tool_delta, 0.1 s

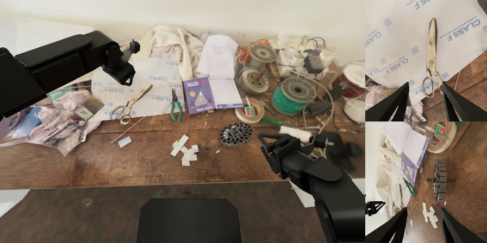R 231 442 179, -31 58 75, 40 80 -45, 46. L -220 448 437, -2 97 23, 78 16 -60, 48. Base. Camera 600, -1 87 50, 100 1 0

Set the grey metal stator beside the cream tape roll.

R502500500500500500502 L500500500500500500502 B500500500
